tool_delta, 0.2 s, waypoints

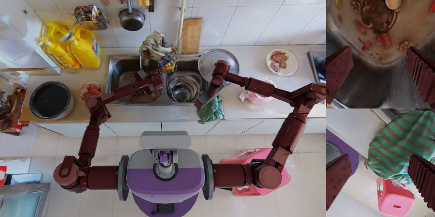R 234 1073 392, 0 100 0, 75 0 66, 59. L -164 1215 565, -34 93 14, 60 33 -73, 53. Camera 1221, -1 95 32, 100 1 0

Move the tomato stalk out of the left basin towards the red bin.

R500500500500500500499 L487529566474495467499
